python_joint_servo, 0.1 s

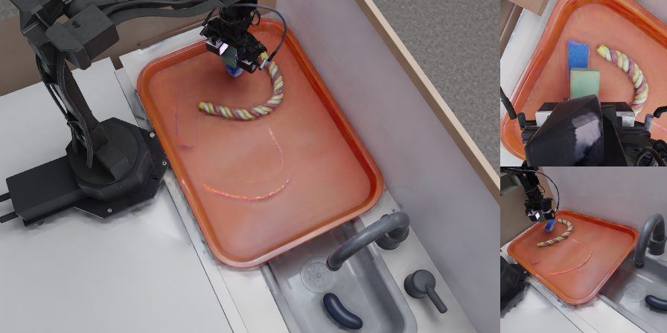R joints 20 2 31 0 59 -13, 249 92 133, 0 -1 -100, 55 -84 1, 28. Camera 68 -390 882, 16 35 -92, 91 -40 0
arm.servo_j([0.354, 0.029, 0.534, -0.002, 1.029, -0.227])
arm.gripper.move(0.028)

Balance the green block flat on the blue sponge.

arm.servo_j([0.386, 0.079, 0.518, 0.002, 0.995, -0.199])
arm.gripper.move(0.000)
